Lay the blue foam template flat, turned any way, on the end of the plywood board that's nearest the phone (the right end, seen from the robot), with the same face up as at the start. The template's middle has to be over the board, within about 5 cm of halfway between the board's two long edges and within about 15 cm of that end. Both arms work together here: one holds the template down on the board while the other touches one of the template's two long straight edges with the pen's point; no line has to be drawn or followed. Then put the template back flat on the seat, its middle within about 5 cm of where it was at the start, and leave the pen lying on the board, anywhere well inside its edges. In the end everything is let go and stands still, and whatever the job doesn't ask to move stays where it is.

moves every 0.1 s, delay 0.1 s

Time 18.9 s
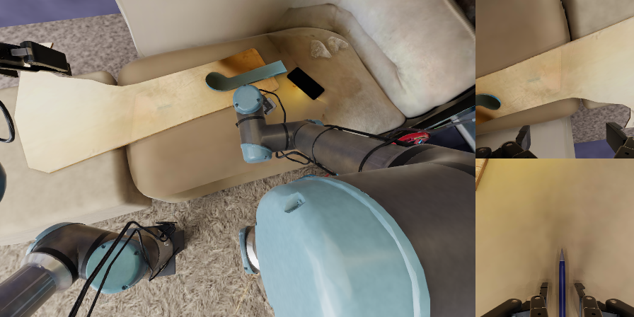C573 R531682336520597515558500418033 L416581321495588547400499491088

hold
R500500500500500500481
R500501499500500500494
R500501499500500500494
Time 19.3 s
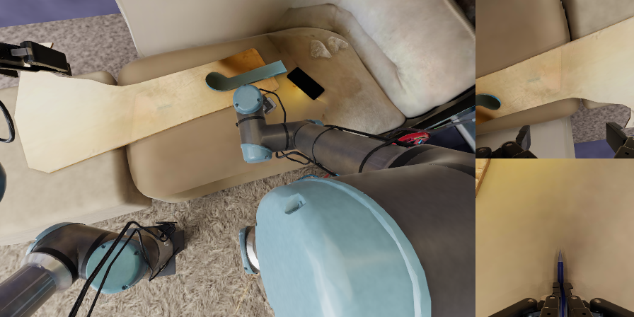C573 R531681336520597515558501418007 L416581321495588547400499491088

R500501499500500500494
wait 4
R500490499
R500479499
R499467509498507503494
R499457521496514507494
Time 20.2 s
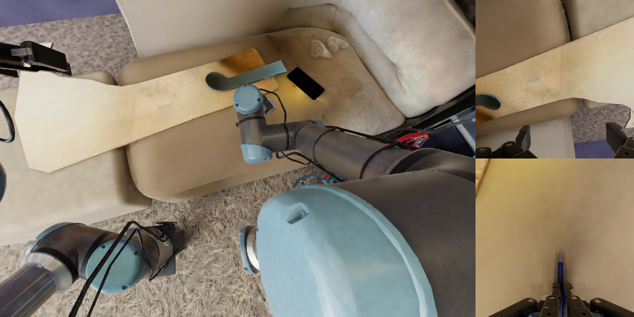C573 R531680336520597515558501418007 L416581321495588547400499491088

R499465520496514507494
R499474516497511505494
R500484510498507503494
R500491505499503501494
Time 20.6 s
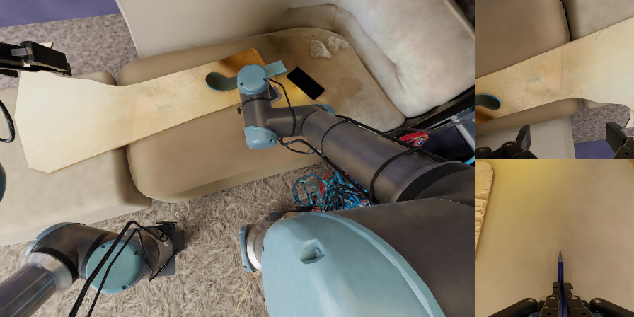C573 R531671340517598511549501413007 L416581321495588547400499491088

R500495503
R500497502
R500498502
hold
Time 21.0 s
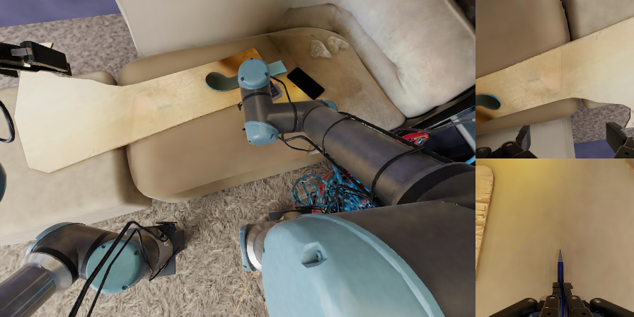C573 R531670341517598510548501412007 L416581321495588547400499491088

hold
hold
hold
hold
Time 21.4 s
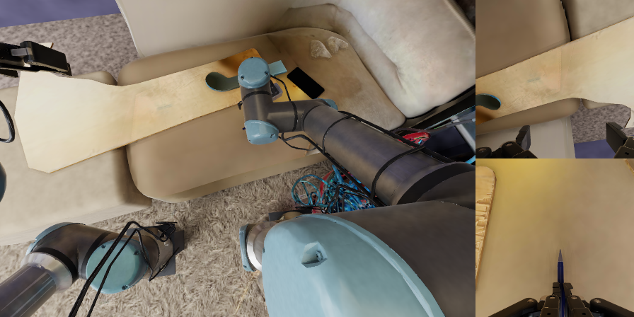C573 R531670341517598510548501412007 L416581321495588547400499491088

hold
R499500506500503502494
R494499523501508505494
R488496550501517511494
R483495581502527517494
R480493610502537522494
R480494634501544527494
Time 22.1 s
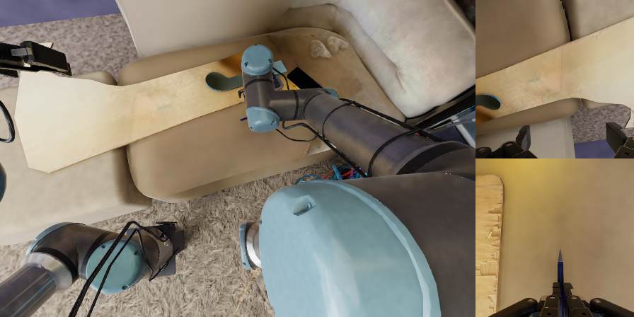C573 R529669352510599510536505407007 L416581321495588547400499491088

R486496609501536522494
R490498618499539524494
R495500622498540525494
R500501629497543527494
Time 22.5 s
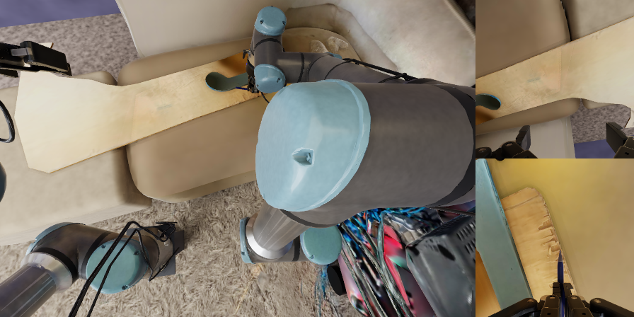C573 R525667381493599511502511401007 L416581321495588547400499491088

R502502602497534521494
R506503595497532520494
R507504580496527518494
R507504564497522515494
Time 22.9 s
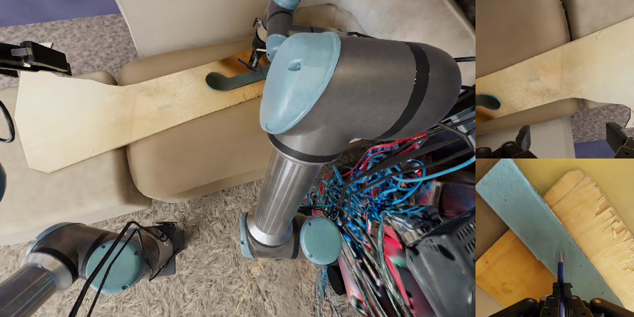C573 R526667408478597513470506405007 L416581321495588547400499491088

R506503545498515510494
R504503527498509506494
R502502514499505503494
R501502506
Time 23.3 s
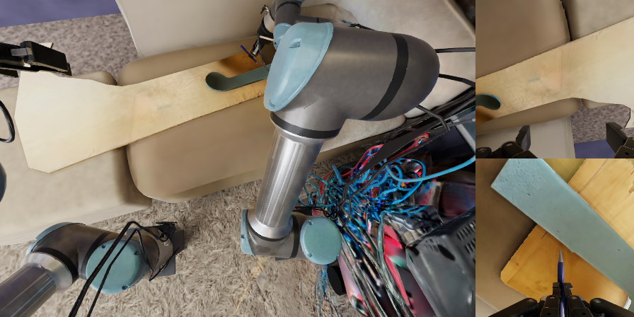C573 R528668420470594516456501410007 L416581321495588547400499491088

R500502503
hold
hold
hold
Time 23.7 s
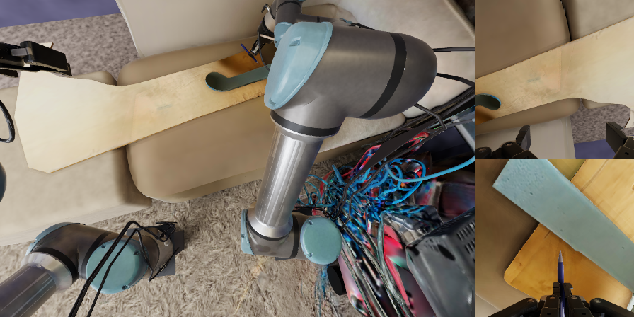C573 R528668422470594516454500411007 L416581321495588547400499491088

hold
L503501504500501500500
L510503515499504500500
L521508533498509501500
L536515553497516501500
L552524574496522501500
L568536592495528501500
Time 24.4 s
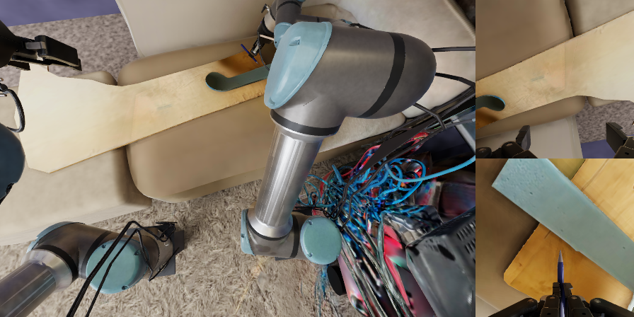C573 R528668422470594516454500411007 L420583327497589546400498498088

L583549606495534501500
L568542585496527501500
L578554589496531501500
L588569592497533501500
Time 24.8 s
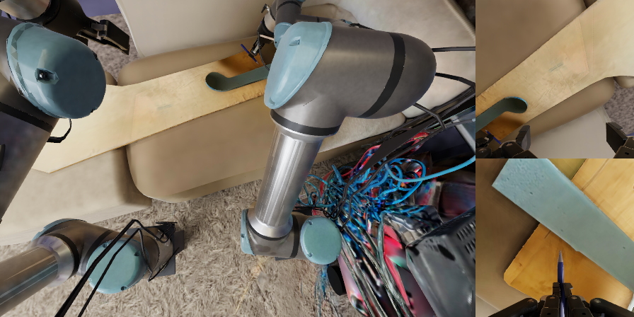C573 R528668422470594516454500411007 L437593349507591541402497522088

L572558573497527501500
L585575578498531500500
L563557556498523500500
L576575561498528500500
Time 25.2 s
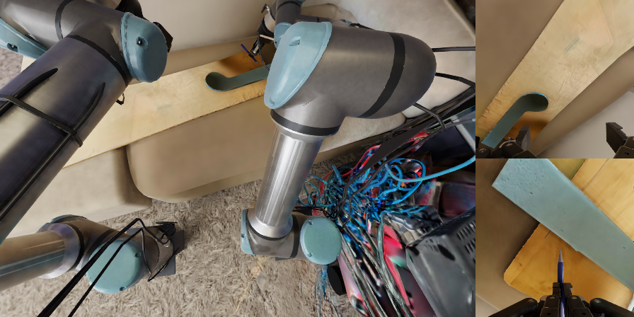C573 R528668422470594516454500411007 L456608368516592536411498545088

L588593563499532500500
L573579550499526500500
L581594549499529499500
L584604543499530498500
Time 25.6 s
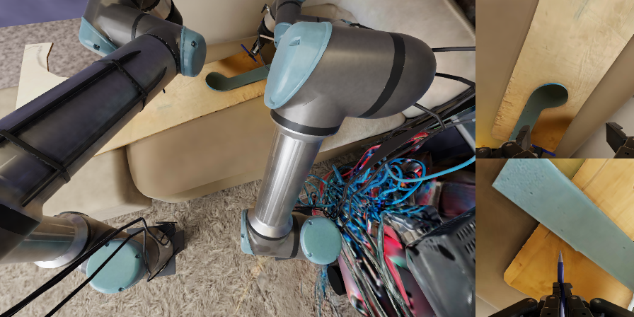C573 R528668422470594516454500411007 L475627382523592530424498565088

L566584532500524498500
L569593528500525498500
L566594522500525498500
L564594517500524498500
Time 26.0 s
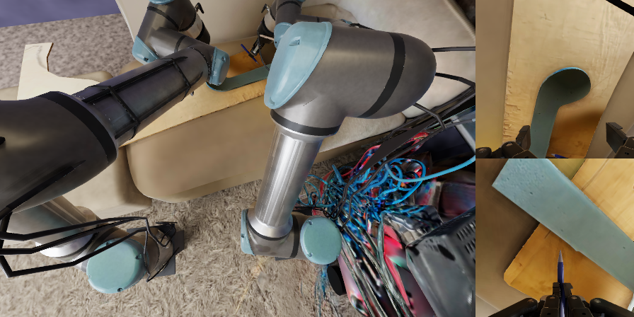C573 R528668422470594516454500411007 L493649391531592524440500580088

L556586512501522498500
L543568507501517499500
L528545503501511499500
L517527501500507499500
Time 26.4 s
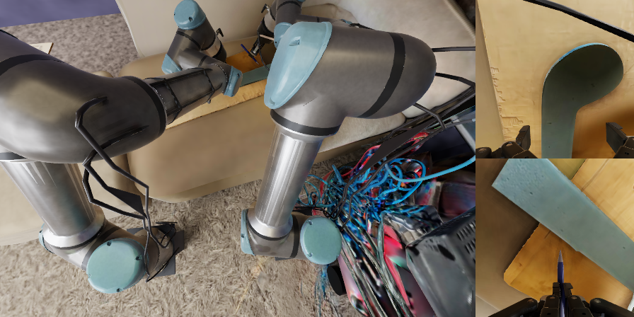C573 R528668422470594516454500411007 L506669394536592518455500589088

L509514501500504500500
L505507500
L503503500
L502502500
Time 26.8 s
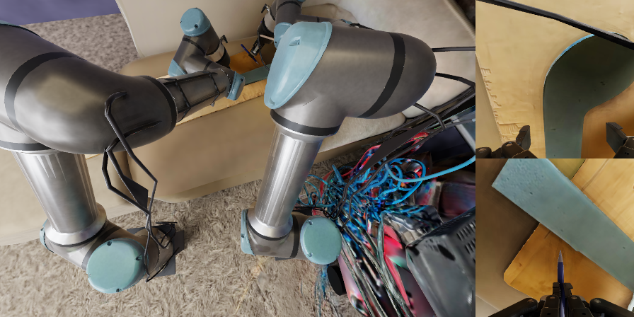C573 R528668422470594516454500411007 L509674394537591517459500591088

hold
hold
hold
R500501499 L500503500500500500460
R501503498 L500504500500500500460
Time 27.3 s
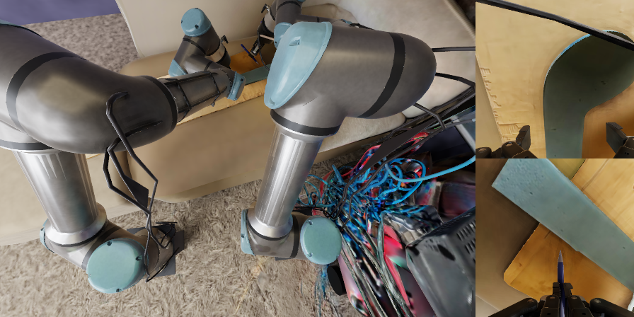C573 R528668422470594516454500411007 L509674394537591516459500591088

R501503498 L500504500500500500460
R501504498 L500504500
R501504498 L500505500500500500460
R501504498 L500505500500500500460
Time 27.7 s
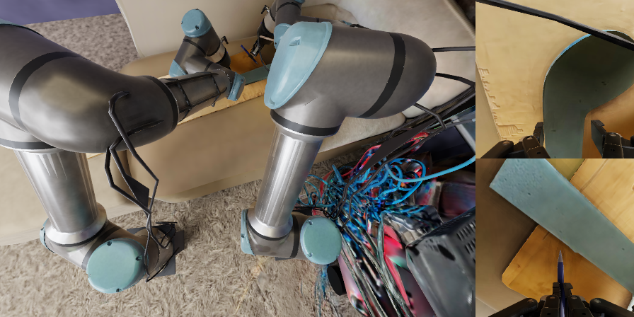C573 R528669421470594515454500411007 L509675394537591517459500591053

R502504498 L500505500500500500460
R502504498 L500505499500500500460
R502504499 L500504499500500500466
R502504499 L500504499500500500481
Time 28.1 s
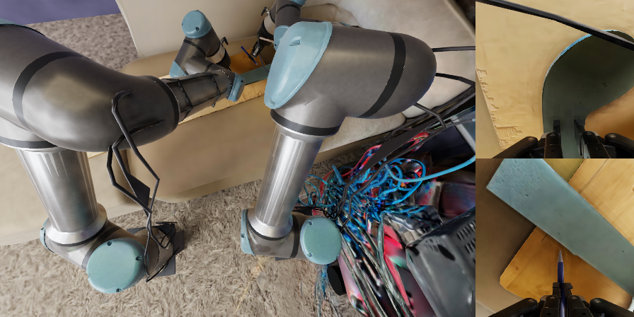C573 R528670420470594515454500411007 L510676394537591517459500591014

R502503499 L500504499500500500492
R501503499 L500505499500500500493
R501503499 L500505499
R501503500 L500505499
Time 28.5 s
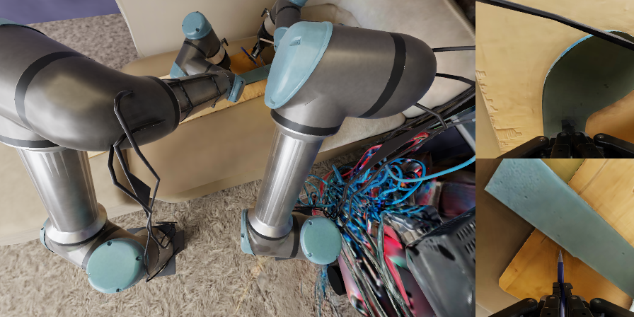C573 R528671420470594516454500411007 L510676394537591517459500591000

R501503500 L500505500
R501503500 L499505500
R501503499 L499505500
R501503499 L499505499
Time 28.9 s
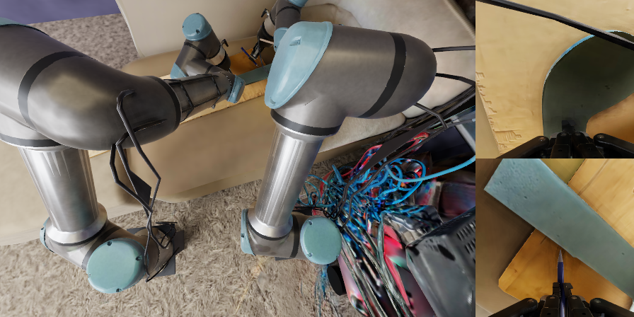C573 R528671420470594516454500411007 L510677394537591517459500591000

R501503499 L499504499
R501502500 L499504499
R501502500 L499504499
L499504499
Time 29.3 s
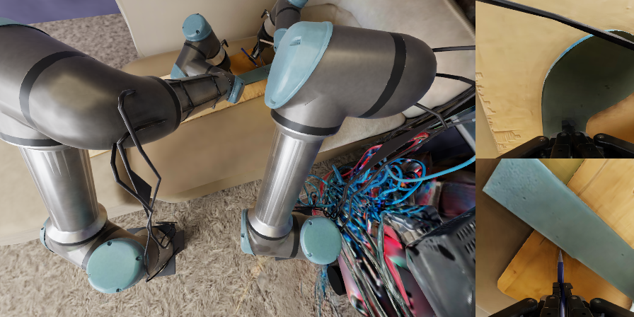C573 R528671420470594516454500411007 L510677395537591517459499591000

L499504498
L499504498
L499504498
L499504498
R501501499 L499504498
R501501499 L499504498
R501501498 L499504498
R501500497 L499504498
R501500497 L499504498
R501499496 L499504498
R501498497 L499504498
R501498498 L498504498
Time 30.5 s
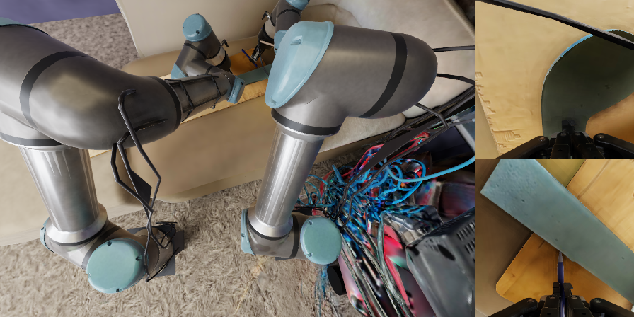C573 R529672419470594516454500411007 L510677395537591517459499591000

R501498499 L498504498
R500498499 L498504498
R500498499 L498504498
R500498500 L498504498
R500498500 L498504498
R500498500 L498504499
R498494504 L498502499
R497490507 L498500499
R493492505498494495494 L498495498
R489496503496489490494 L498490498
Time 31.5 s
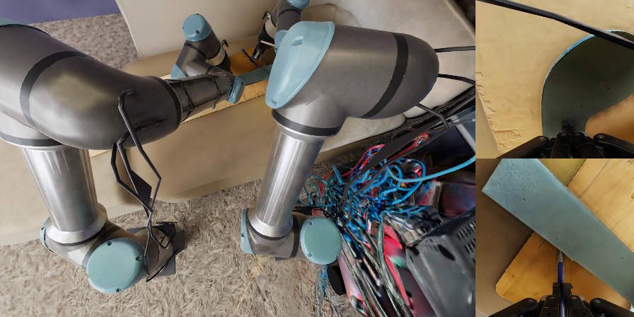C573 R529671419470594515454500411007 L510677395537591517460499591000

R487501500495486487494 L494486497
R487505498494485486494 L491483496
R488506497495485486494 L487481495
R489505497496488488494 L486484494
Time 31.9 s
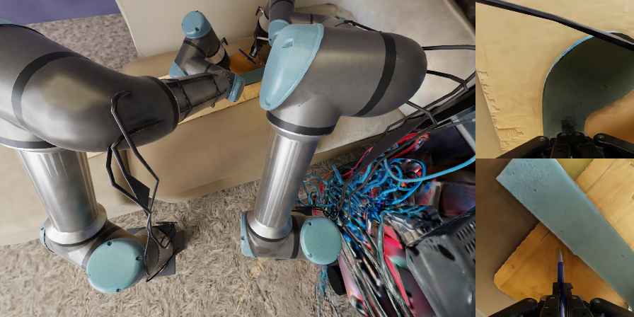C573 R527671419477597509463500407007 L509675394537591516460500591000

R490506497496488488494 L485485493
R490506497497488488494 L484485492
R490506497497488487494 L483484492
R491505497497489488494 L485485493
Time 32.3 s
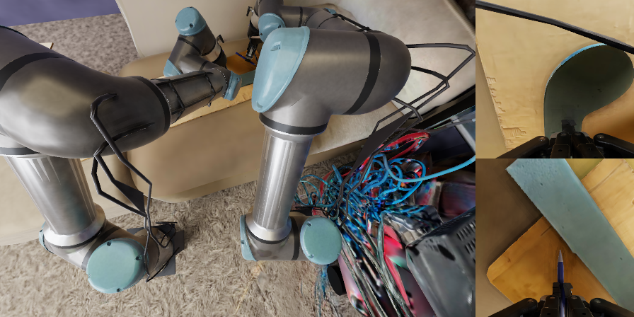C573 R524672419487599504473500404007 L506672392537591517459500591000

R491505497498489488494 L484485493500500500540
R490505497498488488494 L484484493500500500540
R490506497498488488494 L483484492500500500540
R491505497498489489494 L485485493500500500540
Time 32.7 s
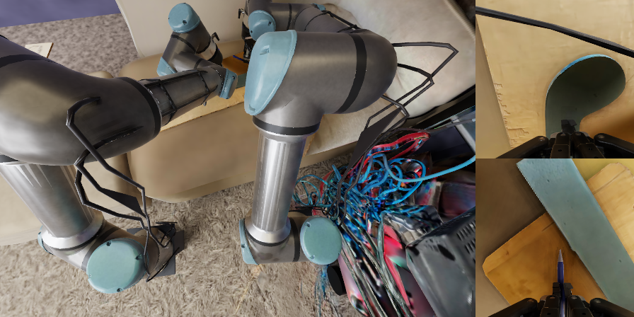C573 R522673418497600501482500402007 L502668391537592516460500591008

R491505497499489489494 L485486493500499499540
R492505498499490489494 L486486493500499499540
R492505498499490489494 L486487493500499499540
R492504498499491490494 L487487494500500500540
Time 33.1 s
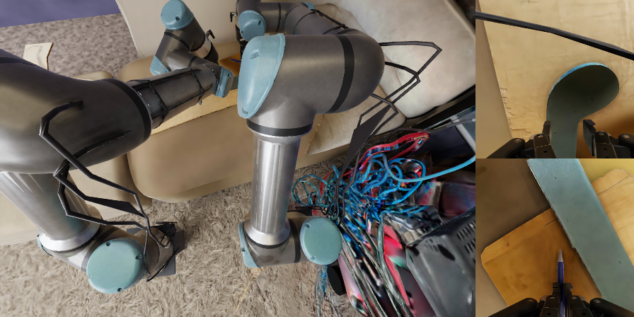C573 R520674417506600500492500400007 L498665389537591517459500591048

R492504498500491491494 L488488494500500500534
R494503499500493493494 L491491496500500500520
R494503499500494494494 L491492496500500500508
R495503499500494494494 L492492496500500500507
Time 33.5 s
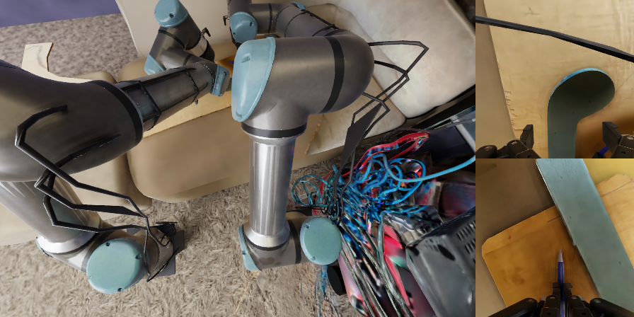C573 R519675416513599500499500400007 L496663388537591516459500591084

R495503500500495494494 L492492496
R495503499500495495494 L492492496
R495502499500495495494 L492493496
R495502499500495495494 L493493497
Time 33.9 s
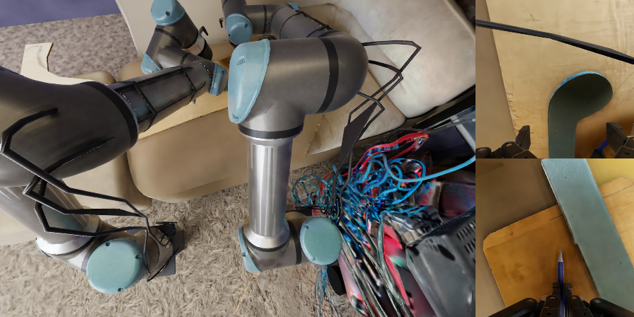C573 R518676416518598500503500400007 L494661387537591516459500591088

R496502500501495496494 L493494497
R496502500501496496494 L494494497
R496502500501496496494 L495494497
R497503499500497496494 L495495497
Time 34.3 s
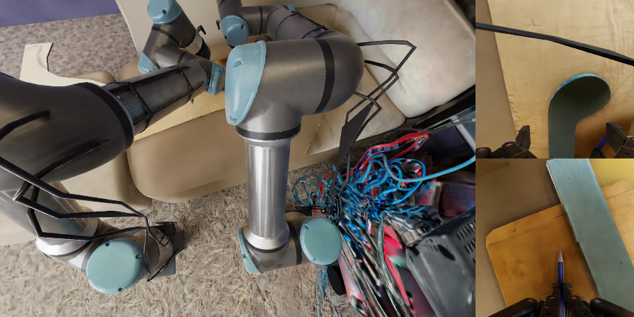C573 R517676416521598502507500400007 L493660387537591516459500591088

R497503499500497497494 L495495498
R497503499500498498494 L496496498
R498503500 L497497499
R498504500 L498498499
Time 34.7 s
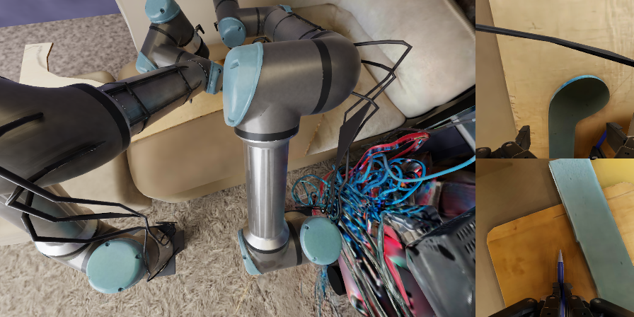C573 R517676416524597502509500400007 L492659386537591516459500591088

R498505500 L499498499
R499505500 L499498499
R499505500 L499498499
R499506500
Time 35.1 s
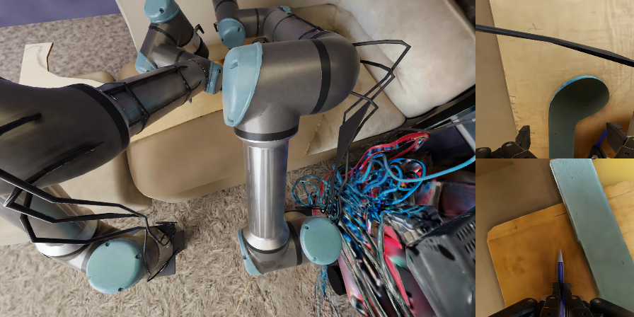C573 R517677416524597503509500400007 L492659386537591516459500591088

R499506499
R499506499
R499506499
R499505500
